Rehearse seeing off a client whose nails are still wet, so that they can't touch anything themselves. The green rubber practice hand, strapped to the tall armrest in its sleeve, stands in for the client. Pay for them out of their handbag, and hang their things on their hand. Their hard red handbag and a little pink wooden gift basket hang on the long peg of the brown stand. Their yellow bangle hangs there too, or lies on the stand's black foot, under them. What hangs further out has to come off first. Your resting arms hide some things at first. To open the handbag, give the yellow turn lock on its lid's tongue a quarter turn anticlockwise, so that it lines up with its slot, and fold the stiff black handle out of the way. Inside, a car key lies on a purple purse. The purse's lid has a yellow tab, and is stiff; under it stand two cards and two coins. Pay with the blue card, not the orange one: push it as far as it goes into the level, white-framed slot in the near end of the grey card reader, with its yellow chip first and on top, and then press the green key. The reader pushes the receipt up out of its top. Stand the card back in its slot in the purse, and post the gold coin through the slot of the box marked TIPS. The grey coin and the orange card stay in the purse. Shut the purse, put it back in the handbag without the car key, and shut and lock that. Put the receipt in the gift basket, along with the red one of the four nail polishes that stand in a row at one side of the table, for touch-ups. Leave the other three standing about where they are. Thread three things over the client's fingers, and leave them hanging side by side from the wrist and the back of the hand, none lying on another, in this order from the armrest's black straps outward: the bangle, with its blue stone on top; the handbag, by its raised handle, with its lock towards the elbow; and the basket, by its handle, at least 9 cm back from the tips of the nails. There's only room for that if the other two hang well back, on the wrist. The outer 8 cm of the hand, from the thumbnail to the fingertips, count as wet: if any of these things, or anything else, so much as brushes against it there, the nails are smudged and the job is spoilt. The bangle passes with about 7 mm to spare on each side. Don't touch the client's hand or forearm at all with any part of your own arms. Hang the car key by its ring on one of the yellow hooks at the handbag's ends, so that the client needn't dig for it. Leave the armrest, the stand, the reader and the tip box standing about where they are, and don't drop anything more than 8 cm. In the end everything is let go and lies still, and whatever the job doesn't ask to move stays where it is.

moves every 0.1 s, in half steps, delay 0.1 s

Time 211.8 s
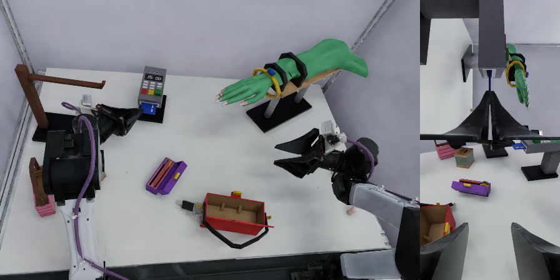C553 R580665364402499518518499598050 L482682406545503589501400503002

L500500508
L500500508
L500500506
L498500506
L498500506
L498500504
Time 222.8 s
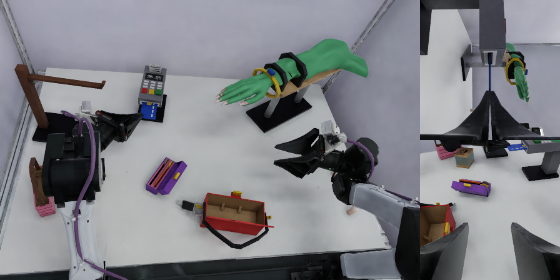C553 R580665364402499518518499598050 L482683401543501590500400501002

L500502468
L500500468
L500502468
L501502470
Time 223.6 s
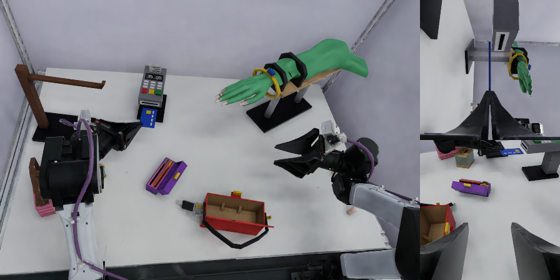C553 R580665364402499518518499598050 L482686396544504590499400505002

L498476494504500504498
L498476494506500504498
L498476494506500504498
L500484496506500504498
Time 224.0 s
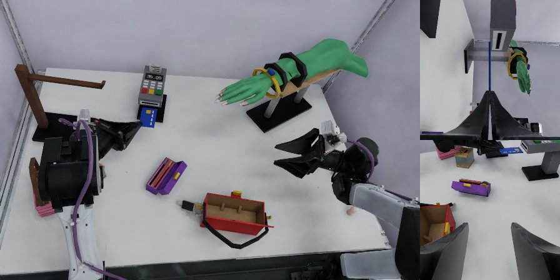C553 R580665364402499518518499598050 L482684395544504590499400505002

L500494498
hold
hold
hold
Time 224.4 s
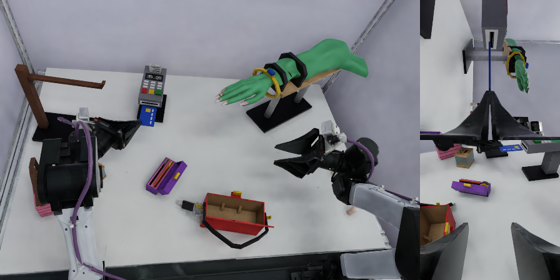C553 R580665364402499518518499598050 L482683395544503590501400503002

L506494492504502510498
L509488482507504522498
L515484469510508536498
L518482463512510543498
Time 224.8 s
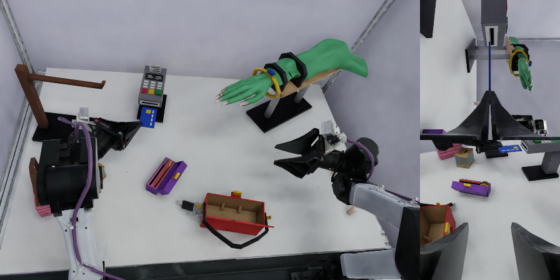C553 R580665364402499518518499598050 L483682393544504590506400501002

L520490461510512550498
L522506459507512554498
L522518457503512554498
L524522457503512556498
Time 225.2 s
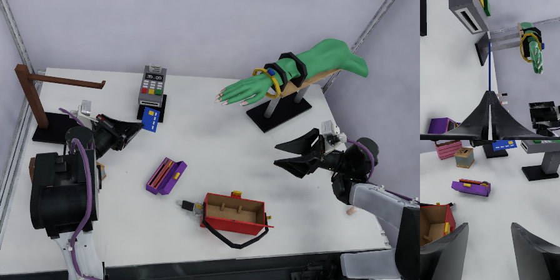C553 R580665364402499518518499598050 L486676386547507588532406490002

L524524457503512554498
L528528457501514556498
L530530454501514554498
L528532455499514556498
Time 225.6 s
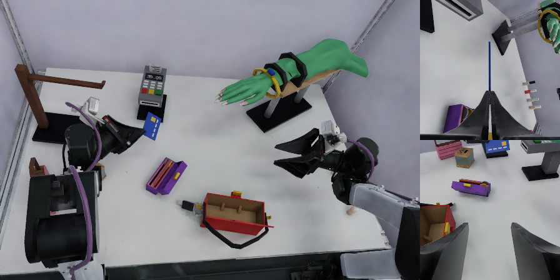C553 R580665364402499518518499598050 L489675380549514586555419482002

L524534455499512556498
L522534455499510556498
L520536455499508556498
L518538455497508556498
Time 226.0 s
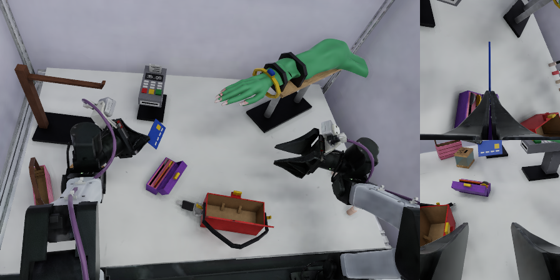C553 R580665364402499518518499598050 L494673373551521584573437472002

L514538457497508556498
L512540457497506556498
L512542457497506556498
L512544455497506558498
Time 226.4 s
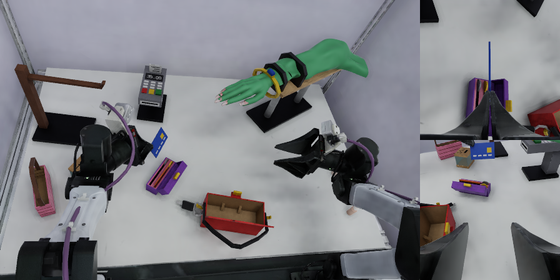C553 R580665364402499518518499598050 L498674367549529582584460464002

L510552453497506558498
L506558454497504558498
L502564456497502554498
L498562464496502548498
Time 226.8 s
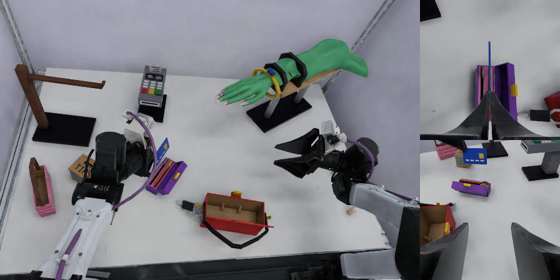C553 R580665364402499518518499598050 L502676360545536582589482458002

L493552474494498538498
L489548487493496526498
L488544495493496516498
L490544496493496510498
